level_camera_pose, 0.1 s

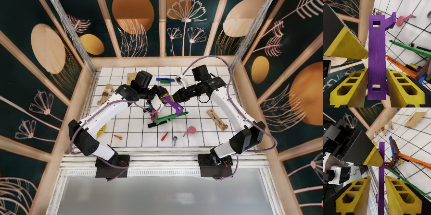R 53 656 444, -83 56 4, 41 56 72, 28. L 9 669 460, 73 62 28, -53 77 -34, 33. Camera 951, -1 86 51, 100 1 0
R513664361417556504541556572028 L502667365573562528447577466033

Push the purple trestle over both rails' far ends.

R512668361418557503543558569028 L502667365573562528447578466000
